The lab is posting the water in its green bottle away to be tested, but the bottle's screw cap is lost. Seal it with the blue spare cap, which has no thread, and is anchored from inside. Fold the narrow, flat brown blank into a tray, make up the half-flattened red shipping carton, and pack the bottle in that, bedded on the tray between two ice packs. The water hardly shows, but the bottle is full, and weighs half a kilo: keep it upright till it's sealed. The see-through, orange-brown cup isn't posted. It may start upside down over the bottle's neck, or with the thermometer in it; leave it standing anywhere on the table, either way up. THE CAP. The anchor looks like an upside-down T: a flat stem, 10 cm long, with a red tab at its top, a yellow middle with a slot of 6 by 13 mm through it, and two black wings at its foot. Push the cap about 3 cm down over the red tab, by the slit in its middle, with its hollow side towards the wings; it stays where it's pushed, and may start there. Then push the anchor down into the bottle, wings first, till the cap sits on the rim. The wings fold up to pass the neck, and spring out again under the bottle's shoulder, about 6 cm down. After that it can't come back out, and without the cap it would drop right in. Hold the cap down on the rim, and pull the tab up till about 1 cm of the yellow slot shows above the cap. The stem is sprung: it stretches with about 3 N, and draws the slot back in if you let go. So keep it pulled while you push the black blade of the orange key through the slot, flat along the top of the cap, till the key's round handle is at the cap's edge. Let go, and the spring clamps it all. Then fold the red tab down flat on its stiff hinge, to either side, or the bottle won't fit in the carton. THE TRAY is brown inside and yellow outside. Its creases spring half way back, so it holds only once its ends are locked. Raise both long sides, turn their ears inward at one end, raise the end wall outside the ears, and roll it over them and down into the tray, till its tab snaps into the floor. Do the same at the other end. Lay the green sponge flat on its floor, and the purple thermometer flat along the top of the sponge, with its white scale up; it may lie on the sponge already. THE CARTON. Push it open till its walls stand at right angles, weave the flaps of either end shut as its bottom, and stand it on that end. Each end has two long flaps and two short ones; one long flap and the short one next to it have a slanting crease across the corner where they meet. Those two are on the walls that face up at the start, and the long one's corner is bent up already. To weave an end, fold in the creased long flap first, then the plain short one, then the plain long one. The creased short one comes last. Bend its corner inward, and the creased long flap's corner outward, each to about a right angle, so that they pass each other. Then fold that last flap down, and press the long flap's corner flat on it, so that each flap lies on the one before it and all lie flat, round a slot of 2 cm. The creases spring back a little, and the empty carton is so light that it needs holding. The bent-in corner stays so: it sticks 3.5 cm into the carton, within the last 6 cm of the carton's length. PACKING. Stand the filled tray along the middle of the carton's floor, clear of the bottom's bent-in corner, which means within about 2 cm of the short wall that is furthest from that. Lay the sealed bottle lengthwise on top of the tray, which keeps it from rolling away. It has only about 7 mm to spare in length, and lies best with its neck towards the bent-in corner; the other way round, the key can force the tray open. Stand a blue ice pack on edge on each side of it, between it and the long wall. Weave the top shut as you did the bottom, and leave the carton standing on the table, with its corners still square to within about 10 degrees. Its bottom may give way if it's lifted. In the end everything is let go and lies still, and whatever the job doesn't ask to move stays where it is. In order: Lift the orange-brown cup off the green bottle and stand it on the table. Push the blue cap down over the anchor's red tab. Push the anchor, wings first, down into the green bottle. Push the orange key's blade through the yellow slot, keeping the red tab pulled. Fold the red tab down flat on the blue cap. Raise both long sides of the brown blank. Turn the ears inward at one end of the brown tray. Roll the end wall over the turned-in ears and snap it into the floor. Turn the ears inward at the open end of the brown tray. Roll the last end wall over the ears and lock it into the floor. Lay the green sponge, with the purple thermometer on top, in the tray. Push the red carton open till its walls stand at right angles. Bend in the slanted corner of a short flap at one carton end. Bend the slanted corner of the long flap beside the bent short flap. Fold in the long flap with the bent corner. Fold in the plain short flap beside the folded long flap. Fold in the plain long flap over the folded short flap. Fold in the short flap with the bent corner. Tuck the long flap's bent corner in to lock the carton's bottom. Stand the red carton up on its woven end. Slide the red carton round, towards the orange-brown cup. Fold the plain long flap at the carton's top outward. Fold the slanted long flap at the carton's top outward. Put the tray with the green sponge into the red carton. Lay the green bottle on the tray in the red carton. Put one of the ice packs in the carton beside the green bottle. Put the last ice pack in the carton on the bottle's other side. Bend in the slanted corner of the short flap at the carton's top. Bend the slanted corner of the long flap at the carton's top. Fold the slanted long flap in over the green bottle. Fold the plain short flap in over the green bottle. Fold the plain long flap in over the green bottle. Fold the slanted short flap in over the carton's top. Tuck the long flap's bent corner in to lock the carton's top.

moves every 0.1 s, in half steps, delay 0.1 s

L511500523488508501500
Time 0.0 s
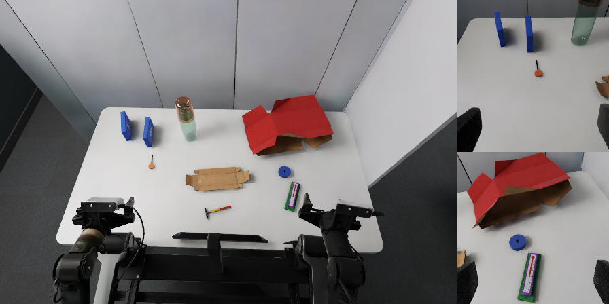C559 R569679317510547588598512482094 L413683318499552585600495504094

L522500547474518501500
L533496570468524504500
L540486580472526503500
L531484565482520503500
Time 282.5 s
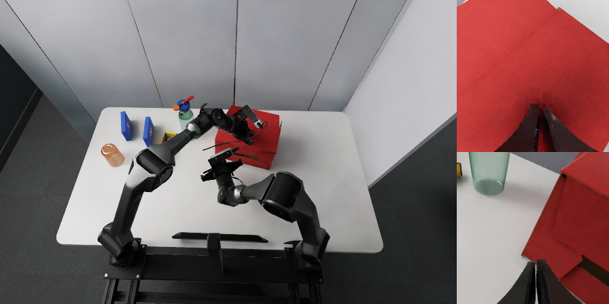C559 R489722375482547586592476532000 L522707395562575522550484415000

R497498484500496500500 L502494502
R498496490 L502494502
R500496496 L500494502
L500494502
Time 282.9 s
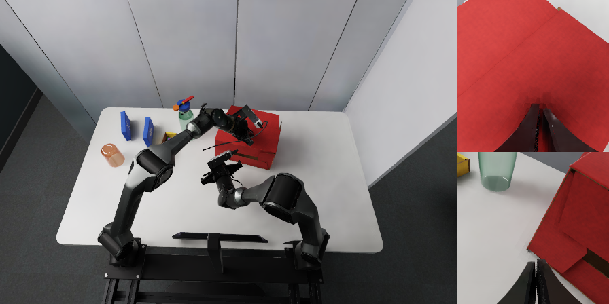C559 R488722372481548586591475534000 L522707395562575522550484415000

L502494502
L502494502
L502494502
L502494502
L502494502
L500494502
L500494502
L500494502
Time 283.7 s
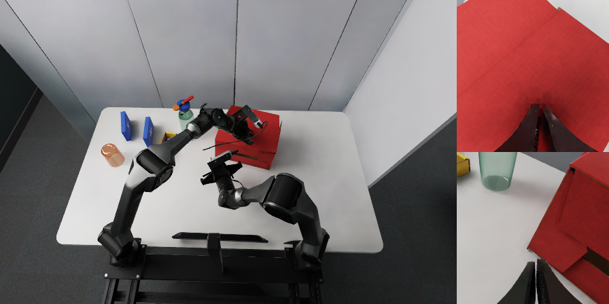C559 R488722372481548586591476534000 L522707395562575522550484415000

L500494502
L500496502
L500496502
R505488474492488504540 L502490504502498496500
R507478444482478509540 L502482506
R504484450484480509528 L502484506
R503486442481478511509 L502486504
R503486432477474513500 L502484506
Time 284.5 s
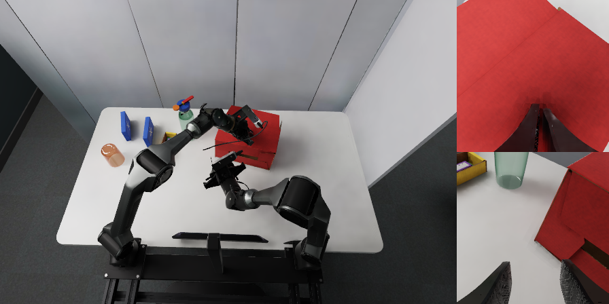C559 R490718366471551581589482543039 L522707395562575522550484415000

R503490444478478509500 L502484506
R505488440479476511500 L502484506
R509482431479476513500 L502484506
R511486439481480511500 L502484506
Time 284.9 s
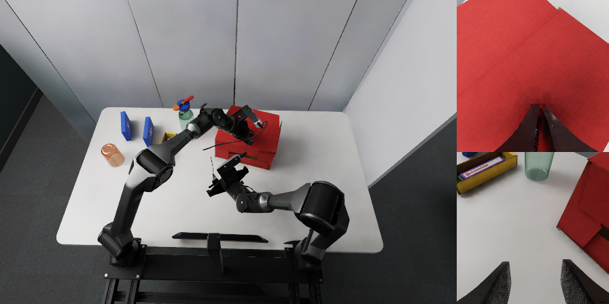C559 R490714355457556570583493556040 L522707395562575522550484415000

R528480451479484511500 L502484506
R548474460477488511500 L502486506
R556470463475490511500 L502488504
R563470469476496507500 L502488504
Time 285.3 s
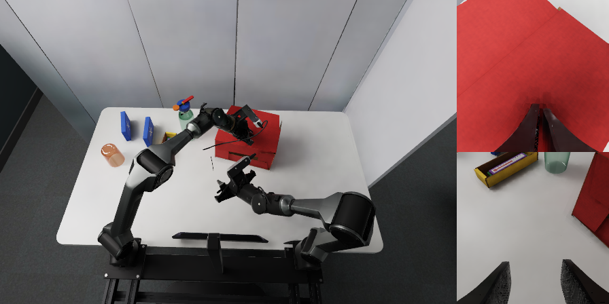C559 R496709347446559560578506563040 L522707395562576522550484415000

R567470477478500505500 L502488504
R571466479482500503500 L502488504
R547478484486500501500 L502488504
R551480483486504495500 L502488504
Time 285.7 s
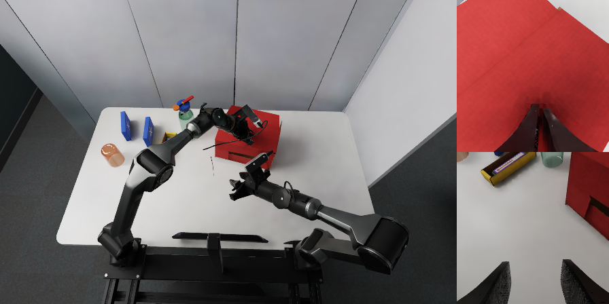C559 R506702344442561554576517562040 L522707395562576522550484415000

R561478485488508491500 L502488504
R576464488488510491500 L502488504
R554474491492506494500 L502490502
R552472489492506490500 L502490502
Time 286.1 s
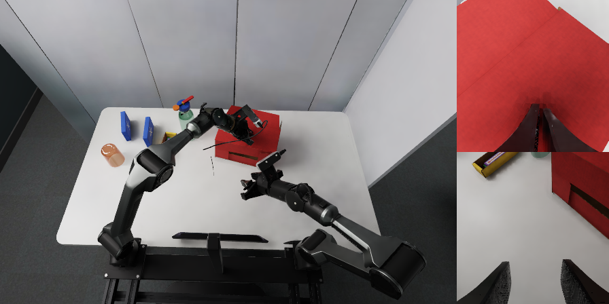C559 R517698342447566553579518558040 L522707395562576522550484415000

R557468487491510488500 L502490504
R571458486491514484500 L502490504
R554472491493510488500 L502488502
R556474489489510483500 L500488502
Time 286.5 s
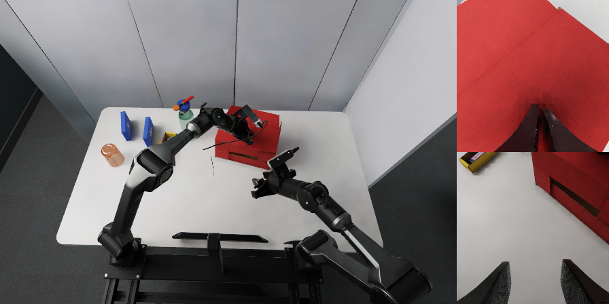C559 R526692340453571553583515553040 L522707395562576522550484415000

R558472489489512481500 L502490504
R562468489489514479500 L502490504
R550476492491512484500 L502488502
R542480492491510486500 L502488502
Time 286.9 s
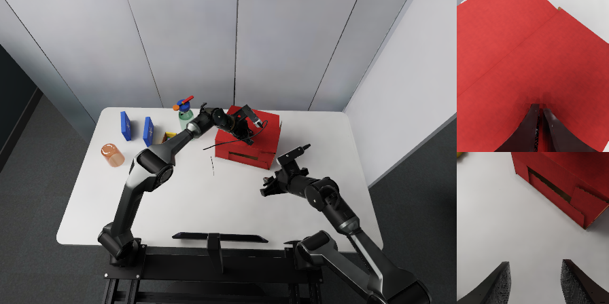C559 R534687339464577553588509547040 L522707395562576522550484415000

R536482492491510486500 L502490504
R534484492491508488500 L502490502
R530486495492508490500 L502490502
R524488495494506490500 L502490504
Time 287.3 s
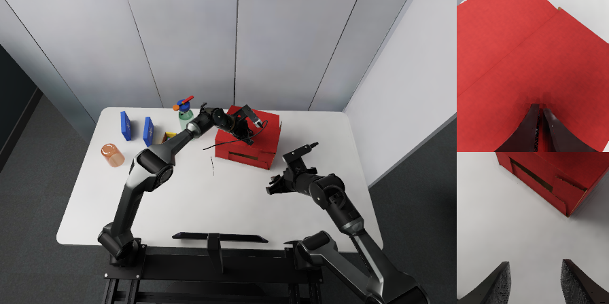C559 R540685338472581552590505542040 L522707395562576522550484415000

R520488495494504490500 L502488504
R520490495494504492500 L502488502
R518490495494506492500 L502490502
R516492495496504494500 L502490502
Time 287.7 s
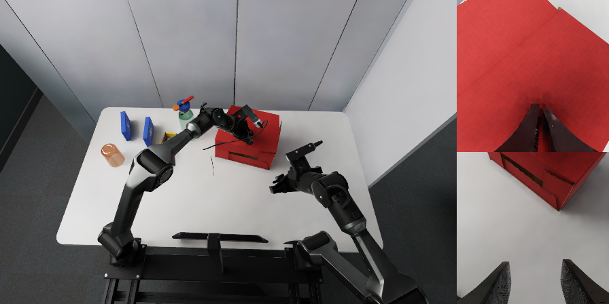C559 R543683337476583551591501541040 L522707395562576522550484415000

R512494497496504496500 L502488502
R506496498 L502488502
R502496500 L502490502
R502498500 L502490502
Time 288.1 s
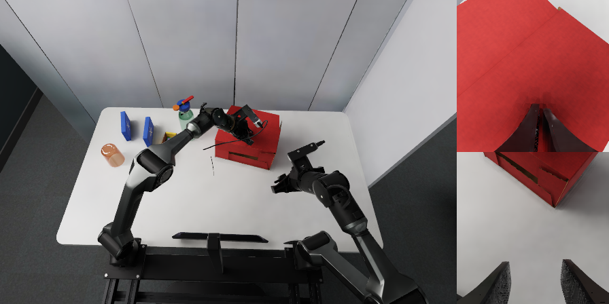C559 R545682337478584550592500539040 L522707395562576522550484415000

L502490504
L502490502
L502490502
L500490504
L502490502
L502488502
L502490504
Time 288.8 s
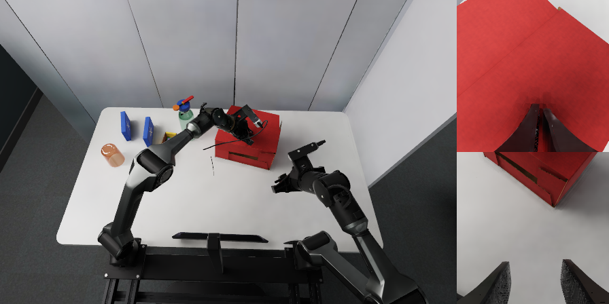C559 R545682337479584550592500539040 L522707395562576522550484415000

L502488504
L500488502
L502490502
L502490502
L502490502
L502490504
L500488492514510505500
L499488482523518515500
L497490474531526523500
L499488470533530524500
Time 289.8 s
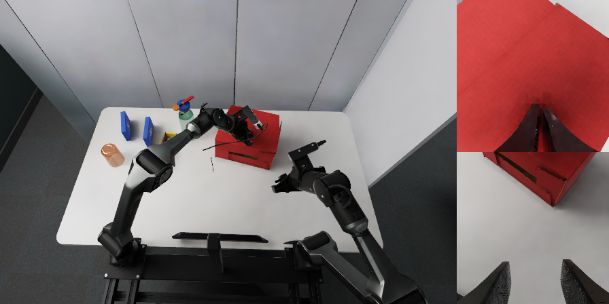C559 R545681337479584550592500538040 L521707394559577523547490412000

L500488466531532525500
L500488466531530525500
L500490468531532525500
L501492470531534523500
